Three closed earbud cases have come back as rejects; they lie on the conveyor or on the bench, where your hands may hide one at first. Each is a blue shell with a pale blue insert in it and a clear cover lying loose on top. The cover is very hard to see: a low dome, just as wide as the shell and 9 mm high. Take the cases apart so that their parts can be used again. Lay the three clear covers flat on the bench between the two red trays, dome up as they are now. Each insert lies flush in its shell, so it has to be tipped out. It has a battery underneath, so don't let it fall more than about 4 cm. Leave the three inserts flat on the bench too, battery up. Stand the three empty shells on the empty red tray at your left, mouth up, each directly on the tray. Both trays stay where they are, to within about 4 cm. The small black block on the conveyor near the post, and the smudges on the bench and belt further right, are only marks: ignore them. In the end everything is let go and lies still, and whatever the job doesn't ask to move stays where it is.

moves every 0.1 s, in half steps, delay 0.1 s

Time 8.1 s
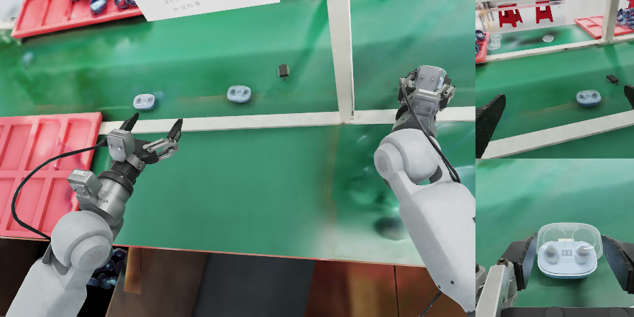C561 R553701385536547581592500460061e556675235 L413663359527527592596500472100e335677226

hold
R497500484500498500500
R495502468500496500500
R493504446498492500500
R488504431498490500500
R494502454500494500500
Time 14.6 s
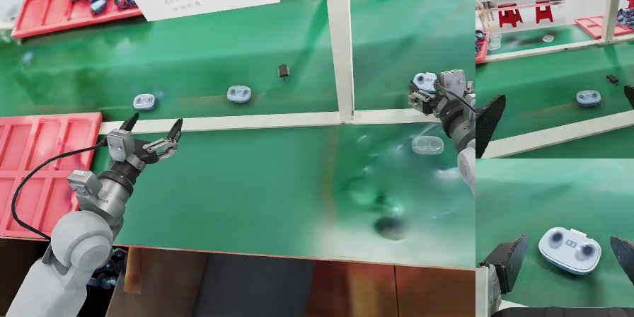C561 R552704384493547588600500508077e569662227 L413663359527527592596500472100e335677226

R501514506
R501512506
R501512506
R501512508
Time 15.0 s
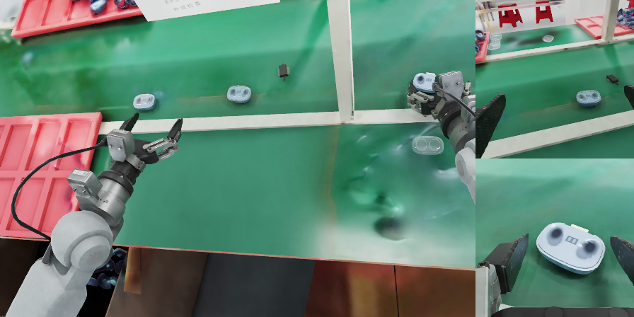C561 R552707385493547588600500508077e568663228 L413663359527527592596500472100e335677226

R501510506
R501504504500500500466
R500500502500500500466
R500498502502500500476
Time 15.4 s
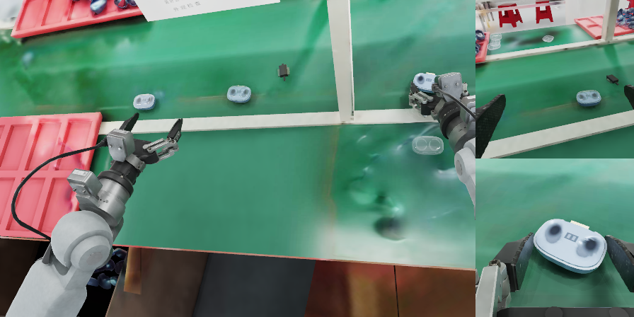C561 R552709386493547588600500508065e568663229 L413663359527527592596500472100e335677226

R500500500500500500482
R500502500500500500482
R500500500500500500482
hold
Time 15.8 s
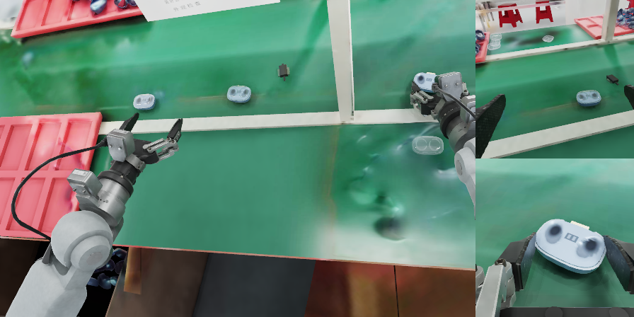C561 R553709386493547588600500508063e568663229 L413663359527527592596500472100e334676225

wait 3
R495486495 L493516495498504500500
R490470490500498500490 L485532493498510500500
R475466472502496500490 L470556489494514503479e430424471
R462474454502496500490 L463570486493516505479e428410472
R463490460 L470554491495510507485
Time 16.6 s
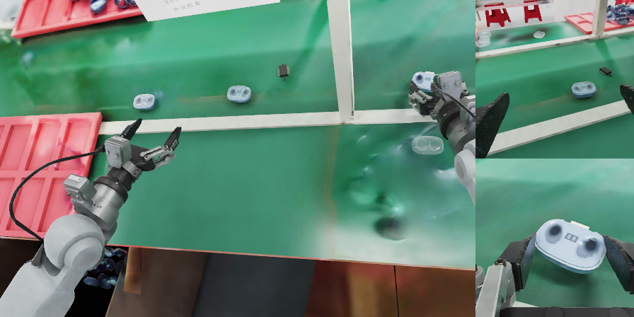C561 R550704382492547588600500509063e570661225 L411669357536528589593499463089e327667221

R461494460500496500490 L470556491495510505500
R459494450500496500490 L471558487494516503500
R450496444 L457572487493516505500
R450496444500494500490 L461566488493514505500
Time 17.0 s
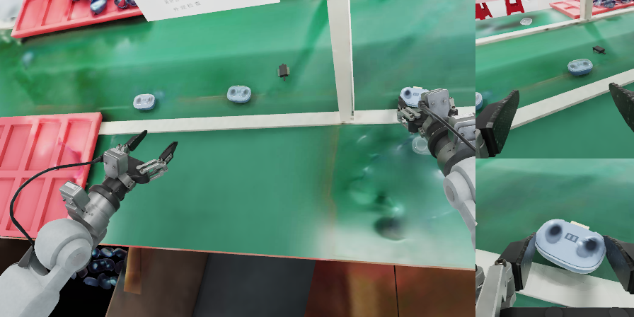C561 R542703373490547588599500512063e572659218 L406680355545532584588500453080e319657217

R448496444500494500490 L464562490493512505500
R452496445 L468554491494512503500
R444498447500496502490 L472544493496510503500
R441498449500494502490 L477536494496506503500
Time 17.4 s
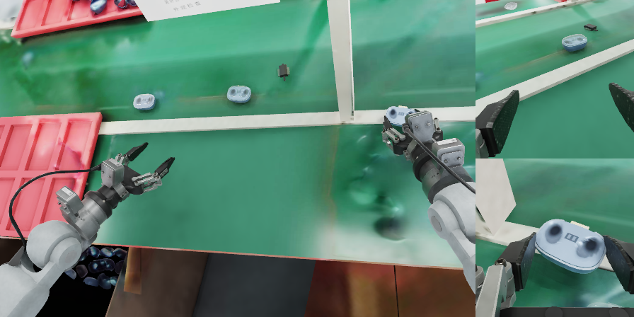C561 R532703362488547587599500514063e574657211 L401691352552536577583500444080e316650215

R443498453 L483530495498506502500
R437496462500494500490e491514481 L489518498
R428496470500494500490e484526489 L494510499
R431496475
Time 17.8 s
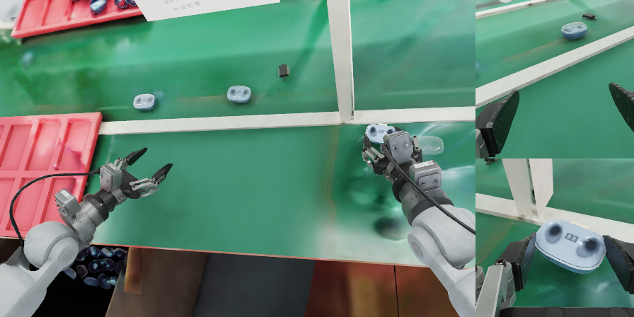C561 R520703354485547587598500517063e574657206 L398696352554537575581500442080e316649215

R426498484500496502490
R423500491500494500490
R427496498502494500490
R425494503
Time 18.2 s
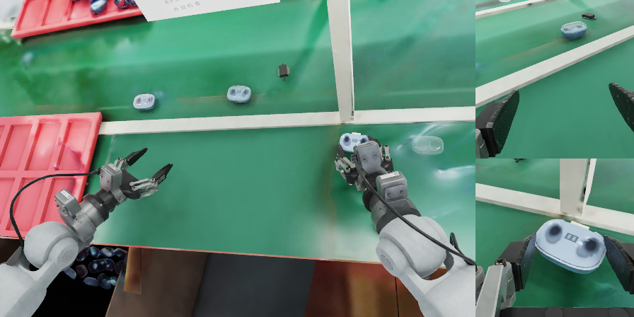C561 R506703351483547586598500520063e569664208 L398696351554537575581500442080e315649215

R426496507500496502490
R424494507
R429494510500496500490
R422496507
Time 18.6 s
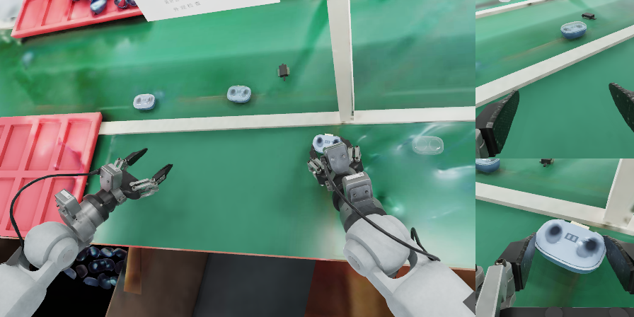C561 R492703352480547586598500522063e563672214 L398696351554537575581500441080e315649215

R428496508502496500490e475522543
R426498507e477516545
R429498510500496500490
R424498509500494500490
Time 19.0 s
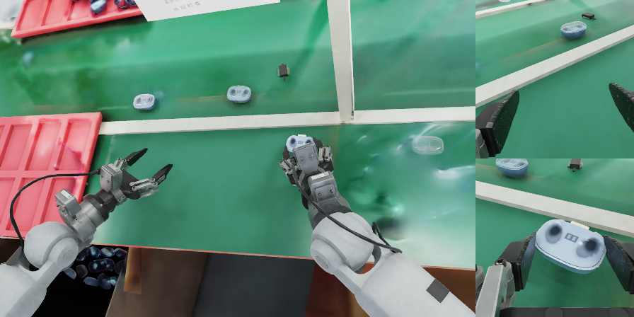C561 R477703353478547586597500524063e556677222 L398696351554537575581500441080e315649215

R431498510
R428500508500496500490
R428500506e474506549
R433500510500496500490e477500553
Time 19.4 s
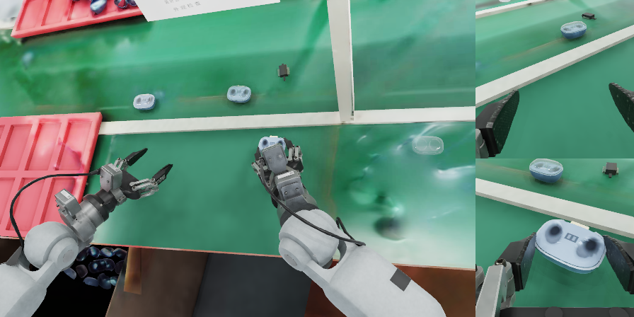C561 R462702355476547585596500527063e548683229 L398696351554537575581500441080e315649215

R426498509
R430498508500496500490
R428502508e463504545
R431502510502496500490e466500551
